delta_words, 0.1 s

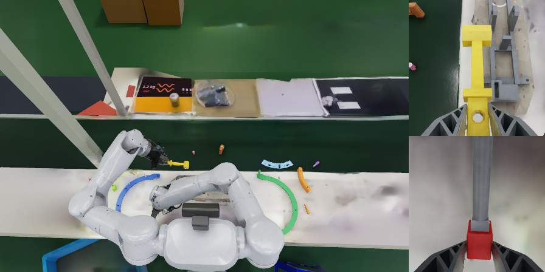R -279 1275 353, -29 96 5, -34 -5 -94, 20. L -219 1118 543, 53 85 -1, -1 0 -100, 18. Camera 1317, -2 85 53, 100 2 0

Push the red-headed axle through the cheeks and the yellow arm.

R left 4 up 7 near 8 tipnear 1 tipleft 1 close 20 L right 12 down 4 away 4 tipaway 0 close 18
